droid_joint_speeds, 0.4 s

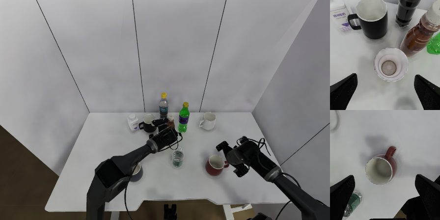R joints 26 68 -57 -16 68 91, 244 -252 170, 35 -9 -93, -82 -51 -26, 99. L joints -46 113 -95 35 61 -72, 404 48 127, 55 10 -83, 22 -98 3, 91. Camera -96 57 845, 70 -3 -71, -3 -100 1

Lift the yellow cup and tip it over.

[0.00, 0.00, 0.00, 0.00, 0.00, 0.00, 0.00, -0.03, 0.12, -0.15, 0.03, 0.06, -0.03, 0.10]
